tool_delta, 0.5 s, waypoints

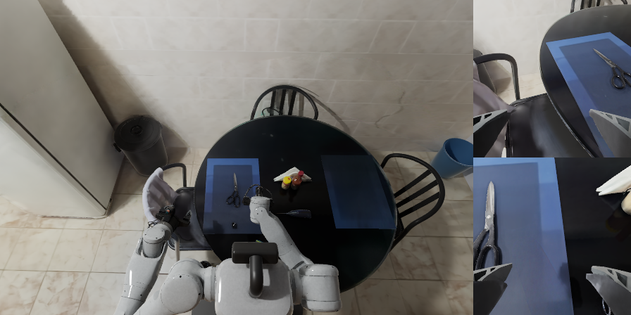R 105 1246 584, 4 82 57, 100 2 -9, 79. L -258 1177 506, 22 58 79, 96 2 -28, 79. Camera 1331, 0 83 56, 100 0 0

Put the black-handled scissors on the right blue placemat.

R512436521496495503489 L500500500500500500500
